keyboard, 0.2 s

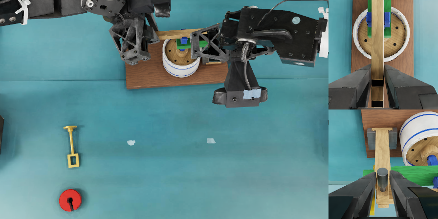R 123 681 319, -2 96 27, -100 -1 -5, 11. L -17 686 352, 55 83 6, 9 1 -100, 11. Camera 837, 0 96 27, 100 0 0

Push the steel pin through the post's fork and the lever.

R> r1 w3 x11 L> x11
